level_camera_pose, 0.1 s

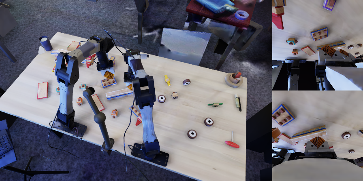R -22 958 620, -4 99 -14, 100 4 -4, 0. L -167 935 693, 18 97 -19, 98 -16 11, 0. Camera 1037, 0 85 53, 100 0 0
R495739405496599486600504496000 L458734423518597481598484511000

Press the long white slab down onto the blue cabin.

R496739407500599489600499497000 L462730416522595479595484526000
